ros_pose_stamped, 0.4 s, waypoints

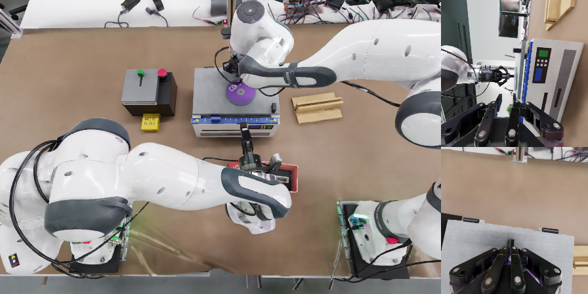R 555 -22 177, 20 3 -98, 12 -99 -1, 2. L 310 -30 197, 99 13 -4, -4 -6 -100, 26. Camera -14 35 938, 32 2 -95, 0 -100 -2
right_pose: {position: {x: 0.5553, y: -0.0216, z: 0.1771}, orientation: {x: -0.993, y: -0.058, z: -0.103, w: 0.011}}
right_gripper: {position: 0.0019}
left_pose: {position: {x: 0.3096, y: -0.0302, z: 0.1973}, orientation: {x: -0.554, y: 0.463, z: -0.470, w: 0.507}}
left_gripper: {position: 0.0264}

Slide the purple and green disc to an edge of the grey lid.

right_pose: {position: {x: 0.5559, y: -0.0226, z: 0.1711}, orientation: {x: -0.993, y: -0.057, z: -0.103, w: 0.006}}
right_gripper: {position: 0.0020}
left_pose: {position: {x: 0.3077, y: -0.0446, z: 0.1759}, orientation: {x: -0.533, y: 0.471, z: -0.469, w: 0.524}}
left_gripper: {position: 0.0256}
